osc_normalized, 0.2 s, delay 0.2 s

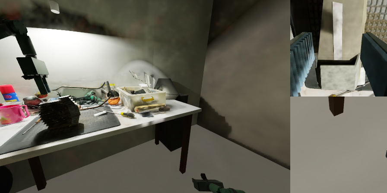R 685 -409 -473, 74 -2 -67, -2 -100 1, 86. L 613 503 211, 4 -13 -99, 86 50 -3, 40. Base. Camera 118 -1 301, 97 0 -23, 0 -100 0

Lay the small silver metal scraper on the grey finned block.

done
